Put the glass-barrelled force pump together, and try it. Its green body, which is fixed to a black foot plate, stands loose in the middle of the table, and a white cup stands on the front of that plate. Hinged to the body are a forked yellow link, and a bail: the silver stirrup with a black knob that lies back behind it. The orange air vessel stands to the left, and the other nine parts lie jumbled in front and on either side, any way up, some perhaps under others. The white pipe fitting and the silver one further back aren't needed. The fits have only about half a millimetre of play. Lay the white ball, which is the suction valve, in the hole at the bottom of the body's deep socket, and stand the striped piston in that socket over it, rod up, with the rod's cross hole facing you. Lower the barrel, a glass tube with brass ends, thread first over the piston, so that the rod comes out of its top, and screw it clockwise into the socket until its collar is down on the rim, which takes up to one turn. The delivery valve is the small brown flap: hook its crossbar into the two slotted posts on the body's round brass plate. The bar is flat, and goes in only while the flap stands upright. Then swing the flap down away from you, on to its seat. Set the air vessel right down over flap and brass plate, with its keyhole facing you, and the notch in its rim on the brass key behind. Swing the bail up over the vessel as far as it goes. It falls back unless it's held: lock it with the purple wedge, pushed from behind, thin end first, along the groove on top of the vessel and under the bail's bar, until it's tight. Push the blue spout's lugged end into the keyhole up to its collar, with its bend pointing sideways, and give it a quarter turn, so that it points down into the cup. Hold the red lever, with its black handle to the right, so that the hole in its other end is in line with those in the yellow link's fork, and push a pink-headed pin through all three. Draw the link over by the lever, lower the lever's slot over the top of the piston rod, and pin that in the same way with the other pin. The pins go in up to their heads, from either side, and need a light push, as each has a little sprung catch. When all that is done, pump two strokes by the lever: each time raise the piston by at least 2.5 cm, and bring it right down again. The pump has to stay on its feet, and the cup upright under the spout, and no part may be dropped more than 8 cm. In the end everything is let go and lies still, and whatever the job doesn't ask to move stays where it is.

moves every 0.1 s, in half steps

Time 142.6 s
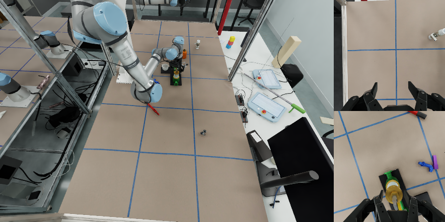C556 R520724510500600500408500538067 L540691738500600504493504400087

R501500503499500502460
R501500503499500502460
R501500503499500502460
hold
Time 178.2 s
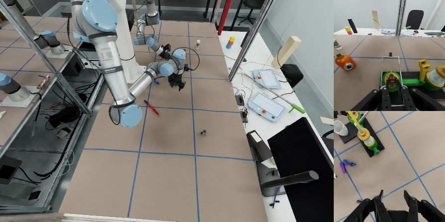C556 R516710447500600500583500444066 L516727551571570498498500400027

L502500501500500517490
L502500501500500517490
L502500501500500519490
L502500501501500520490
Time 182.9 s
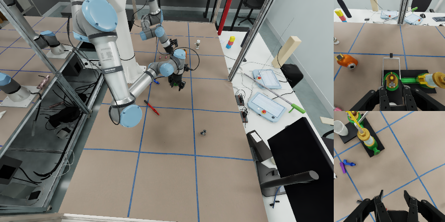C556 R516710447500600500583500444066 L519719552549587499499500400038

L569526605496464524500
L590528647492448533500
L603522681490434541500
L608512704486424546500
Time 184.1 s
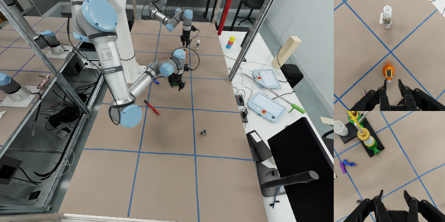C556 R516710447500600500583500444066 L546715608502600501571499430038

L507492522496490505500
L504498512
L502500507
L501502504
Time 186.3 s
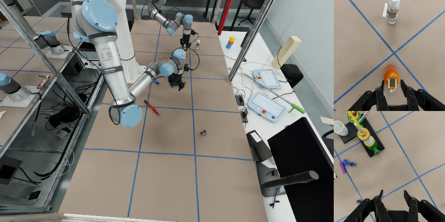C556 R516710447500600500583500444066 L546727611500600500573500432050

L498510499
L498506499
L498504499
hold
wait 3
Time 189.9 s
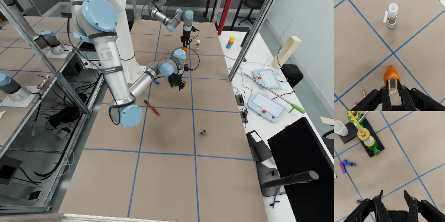C556 R516710447500600500583500444066 L546718610500600500573500432027

L472478388500542500490
L447466326502566501490
L424448273502588501490
L432456310502574501490
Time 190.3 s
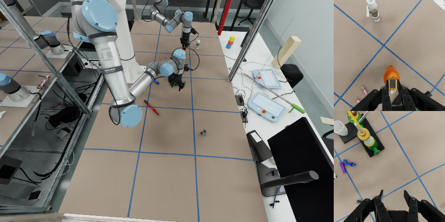C556 R516710447500600500583500444066 L542715596500600501559501419027

L415444293502582501490
L401434290502586501490
L388424286500590500490
L407438333500572500490
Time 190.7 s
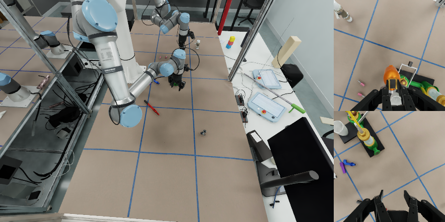C556 R516710447500600500583500444066 L531707567500600502523501403027

L411440356499564502490
L431454395499548502490
L452468427499534502490
L469480455500522500490
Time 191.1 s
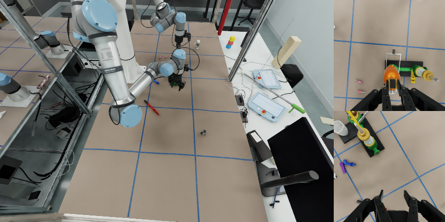C556 R516710447500600500583500444066 L522701553500600501501501400027

L483490475500512500490
L490496488500506500490
L494500494
L495500496
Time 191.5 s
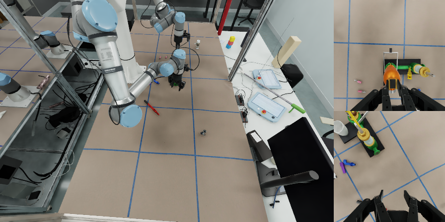C556 R516710447500600500583500444066 L521700551500600501498501400027

hold
hold
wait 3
L502510501
L502518501
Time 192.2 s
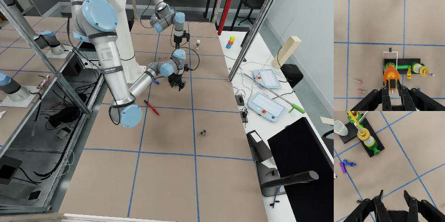C556 R516710447500600500583500444066 L520700551500600501497501400027

L502526501
L503532503
L501526503
L501526503
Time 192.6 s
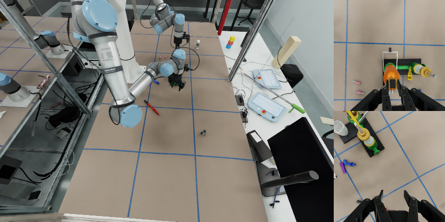C556 R516710447500600500583500444066 L520703551500600501497501400027

L501524503
L501524503
L501524503
L501522503
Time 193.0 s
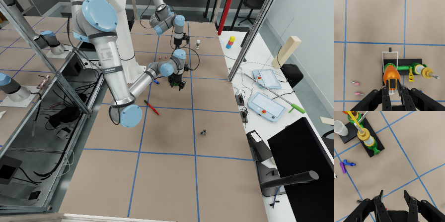C556 R516710447500600500583500444066 L520705551500600501497501400027

L501520503
L501520503
L501516503
L501516504
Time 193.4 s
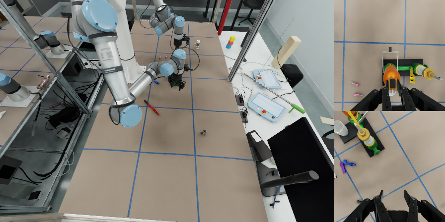C556 R516710447500600500583500444066 L520707551500600501497501400027

L501514504
L501514504
L501512503
L501512503
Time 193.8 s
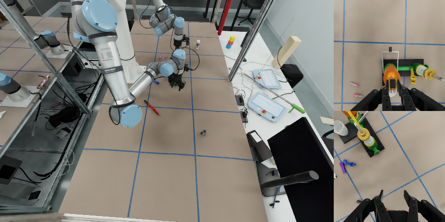C556 R516710447500600500583500444066 L520708551500600501497501400027

L501512503
L501512503
L501512503
L501512503
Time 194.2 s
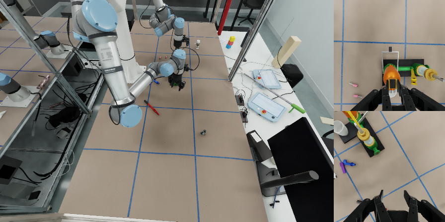C556 R516710447500600500583500444066 L520709551500600501497501400027

L501512503
L501512503
L501512504
L501512504
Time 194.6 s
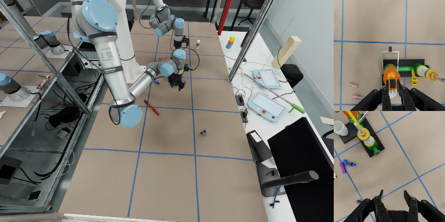C556 R516710447500600500583500444066 L520710551500600501497501400027

L501510504
L501508503
L501506503
L501504503
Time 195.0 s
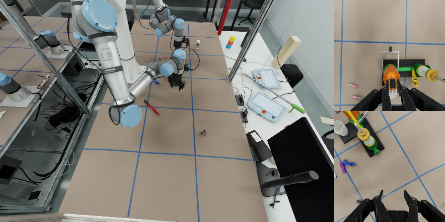C556 R516710447500600500583500444066 L520711551500600501497501400027

L501504503
hold
hold
hold
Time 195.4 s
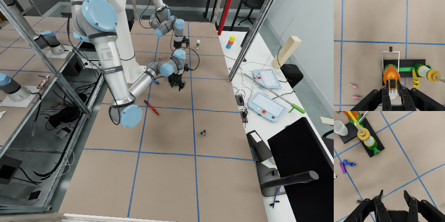C556 R516710447500600500583500444066 L521712551500600501497501400027

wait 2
L500500500
L498502499
L498504499
L498506499
L498508499
L500508500
L500508500
L500508500
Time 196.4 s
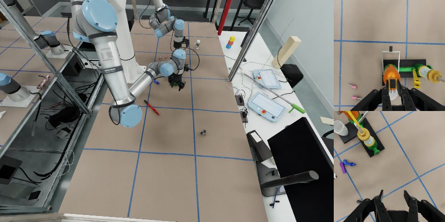C556 R516710447500600500583500444066 L520713551500600501497501400027

L500508500
L500508500
L500508500
L500508500
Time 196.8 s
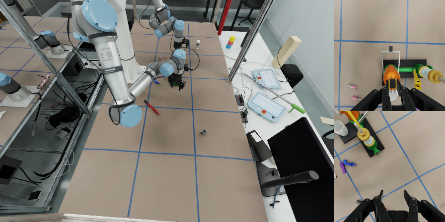C556 R516710447500600500583500444066 L521714551500600501497501400027

L500506500
hold
hold
hold
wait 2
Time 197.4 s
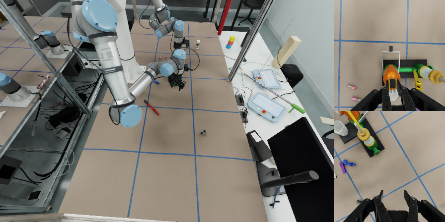C556 R516710447500600500583500444066 L521714551500600501497501400027

L498500499500500500515
L498500499500500500515
L498498499500500500515
L500498500500500500515
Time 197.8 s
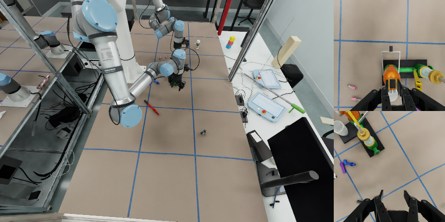C556 R516710447500600500583500444066 L521714551500600501497501400029

L500498500500500500512
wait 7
L500488500
L501476498
L501464498
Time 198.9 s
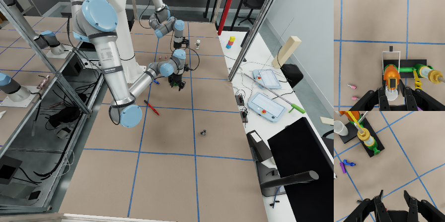C556 R516710447500600500583500444066 L520714551500600501498501400042

L501458498
L501466498
L500476500
L498486499
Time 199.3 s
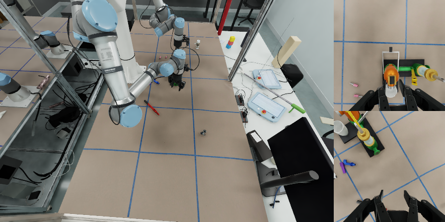C556 R516710447500600500583500444066 L521709551500600501498501400042

L498492499
L498496499
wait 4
L468502482502510505500
L407504452506532513500
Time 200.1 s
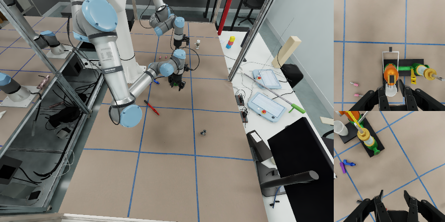C556 R516710447500600500583500444066 L520708551499600502496502400042

L374504438509544516500
L386502444508538513500
L416502461505528510500
L451500478502516505500
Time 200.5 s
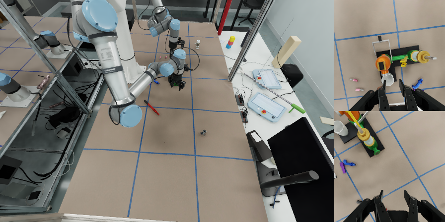C556 R516710447500600500583500444066 L507708544494600505481504402042

L474502489501508503500
L487502495
L494502498
hold
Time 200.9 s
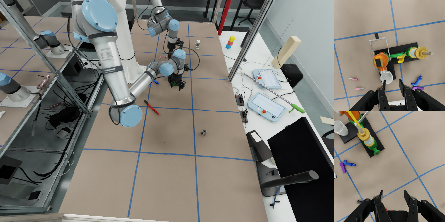C556 R516710447500600500583500444066 L504708543494600506479504402042

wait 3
L496508488501504503500
L479534457502512505500
L453568413504526512500
L421604365504542518500
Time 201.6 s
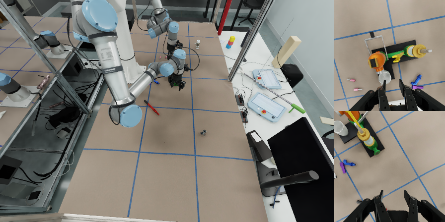C556 R516710447500600500583500444066 L502712538492599507474504404042

L387630330505554523500
L402606359504546518500
L381610351503550520500
L369606355503550522500
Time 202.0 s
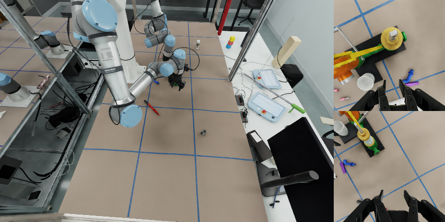C556 R516710447500600500583500444066 L490726520485598511454503411042

L364600362503548522500
L381580387502540518500
L415554423502528513500
L447532453502518507500
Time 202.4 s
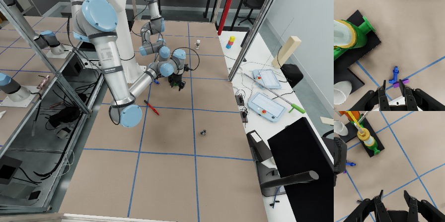C556 R516710447500600500583500444066 L476736506480597515440500420042

L472516477501510504500
L487508489
L494504494
L497502497
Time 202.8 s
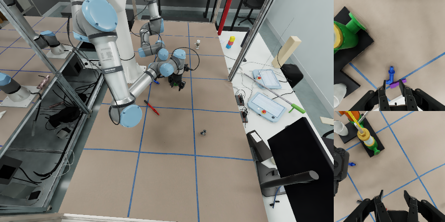C556 R516710447500600500583500444066 L473737504479596516437499422042

hold
hold
hold
hold
L499512504500500500488
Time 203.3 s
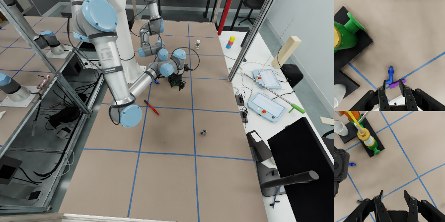C556 R516710447500600500583500444066 L473738504479596516437499422042

L495522507501500498488
L493534508501500498488
L492544512
L491548514
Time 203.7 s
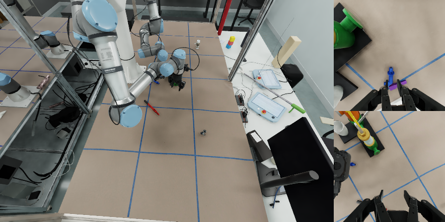C556 R516710447500600500583500444066 L472740504479597516437499423029

L492542512
L493542513
L493540513
L493540513
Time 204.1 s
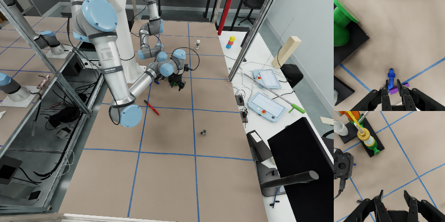C556 R516710447500600500583500444066 L471745505479597516437499423029

L494530511
L497522509
L498514506
L500508506
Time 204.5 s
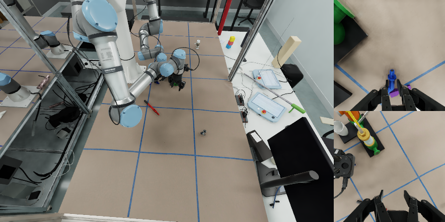C556 R516710447500600500583500444066 L470748506479597516437499423029

L501506504
L501504504
L501502503
hold
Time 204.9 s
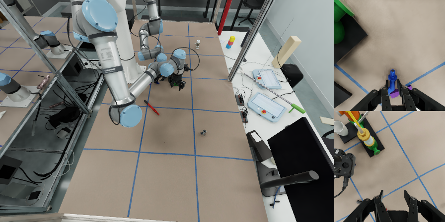C556 R516710447500600500583500444066 L470748506479597516437499423029

hold
L500500500503500499470
L500500500502500501470
L500498500502500501470
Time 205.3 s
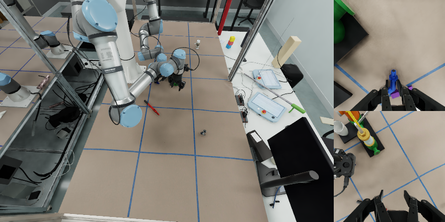C556 R516710447500600500583500444066 L470749507480596517437500422029

L499496497
L499496496500500500483
L499496496498500499484
L501498498498500499484
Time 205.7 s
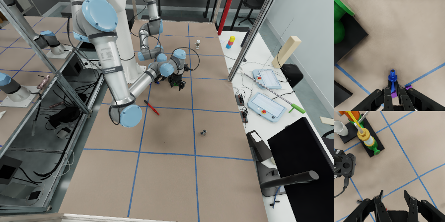C556 R516710447500600500583500444066 L470749506479596517437500422016

hold
hold
hold
L501504503
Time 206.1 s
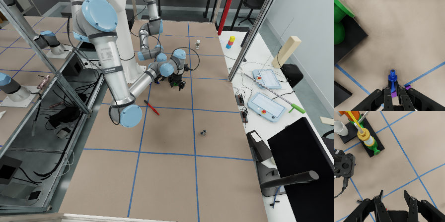C556 R516710447500600500583500444066 L470748506480597516437500422016

L501492503
L499478502
L499476502
L499466502
L501462503
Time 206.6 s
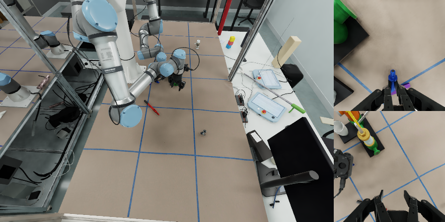C556 R516710447500600500583500444066 L470745506480597516437500422016

L502456501
L502454501
L502458501
L502468501
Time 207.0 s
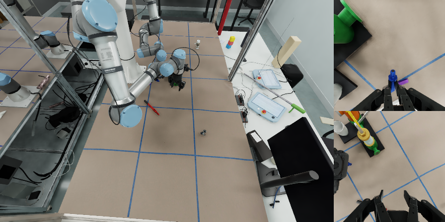C556 R516710447500600500583500444066 L470741506480597516437500422016

L503478499
L501486498
L501490498
L501494496
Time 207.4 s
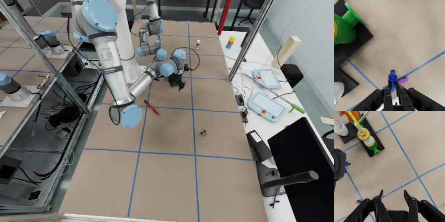C556 R516710447500600500583500444066 L470739507480597516437500422016

L501494496
L501496496
L501496498
hold
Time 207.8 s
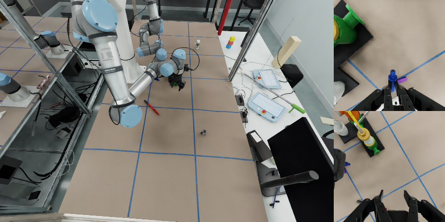C556 R516710447500600500583500444066 L470738506480597516437500422016

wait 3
R498502499
R491506497498506499500
R480514495494514498500
R469524491491524495500
R458532487486534491500
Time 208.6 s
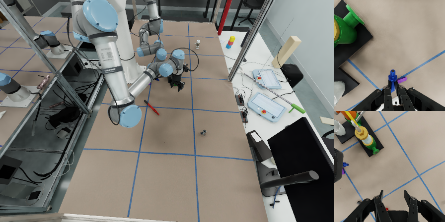C556 R514712447501600498580498440066 L470738506480597516437500422016

R448538484483544489500
R439540480482552485500
R434542476481558483500
R430540475482562479500
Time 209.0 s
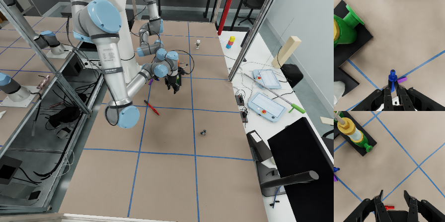C556 R507717444505599490566489426066 L470738506480597516437500422016

R429536473482564474500
R429530473485564471500
R431524473486564467500
R435518475489562464500
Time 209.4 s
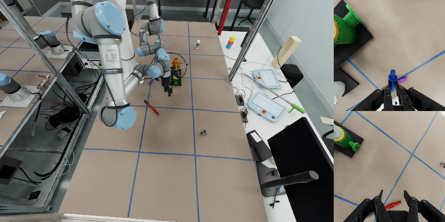C556 R499721441512597480542477412066 L470738506480597516437500422016

R440512478493558466500
R447506481496554464500
R455502484499548468500
R462498487500540470500
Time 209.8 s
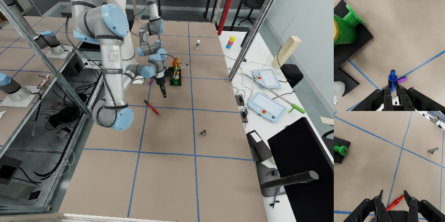C556 R492722439521594474517471406066 L470738506480597516437500422016

R470496489500532477500
R479496493500524481500
R487498495500514487500
R492498497500508494500
